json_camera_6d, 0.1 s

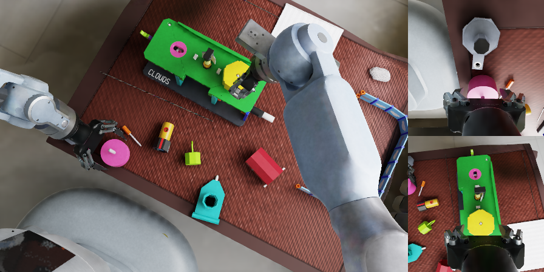R 82 -134 993, -23 -2 97, 57 -82 12, 80. L -219 45 1109, 43 38 82, 51 -85 13, 85. Camera 1118, 0 -15 -99
{"right": {"position": [0.082, -0.134, 0.993], "rotation": [-0.790, -0.579, -0.200, 0.566, -0.815, 0.122], "gripper": 0.080}, "left": {"position": [-0.219, 0.045, 1.109], "rotation": [-0.745, -0.357, 0.563, 0.506, -0.853, 0.130], "gripper": 0.085}}

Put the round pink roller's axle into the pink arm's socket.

{"right": {"position": [0.082, -0.134, 0.993], "rotation": [-0.791, -0.579, -0.200, 0.566, -0.815, 0.121], "gripper": 0.081}, "left": {"position": [-0.217, 0.045, 1.110], "rotation": [-0.749, -0.358, 0.558, 0.506, -0.853, 0.131], "gripper": 0.044}}
